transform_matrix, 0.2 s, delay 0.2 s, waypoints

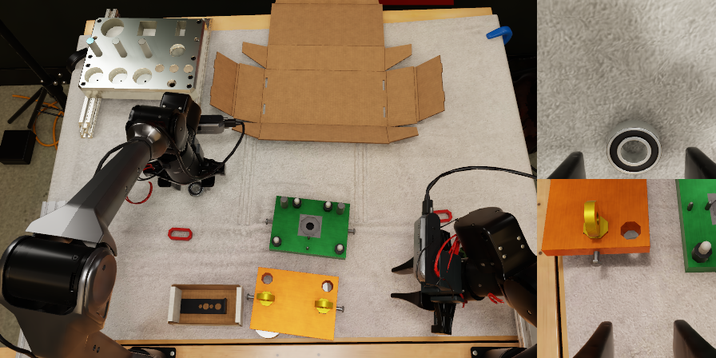R 128 -124 117, 8 64 -77, 99 -13 -1, 32. L 335 232 33, 0 1 -100, -2 -100 -1, 52. Camera 11 33 853, 37 6 -93, 0 -100 -7
right matrix: 0.103 0.992 0.079 0.128 0.760 -0.130 0.637 -0.124 0.642 -0.005 -0.766 0.117; gripper: 0.032
left matrix: 1.000 -0.022 0.002 0.335 -0.022 -1.000 0.005 0.232 0.002 -0.005 -1.000 0.033; gripper: 0.052

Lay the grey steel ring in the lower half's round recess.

right matrix: 0.098 0.992 0.079 0.129 0.758 -0.126 0.640 -0.124 0.645 -0.003 -0.764 0.117
left matrix: 1.000 -0.024 0.006 0.335 -0.024 -1.000 0.006 0.232 0.005 -0.006 -1.000 0.021; gripper: 0.051
